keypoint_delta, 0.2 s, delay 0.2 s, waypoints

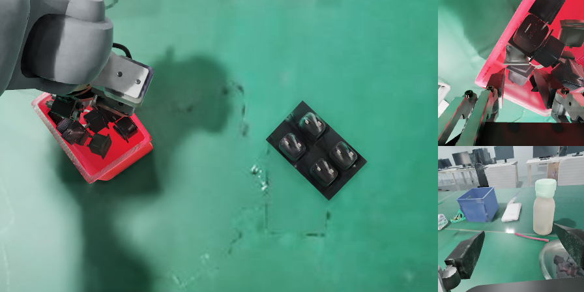R 313 657 268, -23 26 94, 97 1 24, 88. L -212 827 278, -16 98 14, -36 7 -93, 38. Camera 856, -3 97 24, 100 3 0

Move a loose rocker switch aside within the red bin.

L500501498503499516493501487
